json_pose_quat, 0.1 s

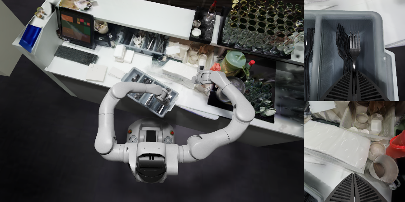R 608 -349 213, 42 0 -91, -1 -100 -1, 0. L 456 -120 62, 17 -16 -97, -55 -83 4, 6. Camera -49 8 1393, 37 -1 -93, 2 -100 1
{"right": {"position": [0.608, -0.349, 0.213], "rotation": [0.002, -0.976, 0.005, -0.217], "gripper": 0.000}, "left": {"position": [0.456, -0.120, 0.062], "rotation": [0.053, 0.952, -0.283, 0.105], "gripper": 0.006}}

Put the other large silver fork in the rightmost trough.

{"left": {"position": [0.456, -0.120, 0.061], "rotation": [0.054, 0.952, -0.283, 0.106], "gripper": 0.001}}
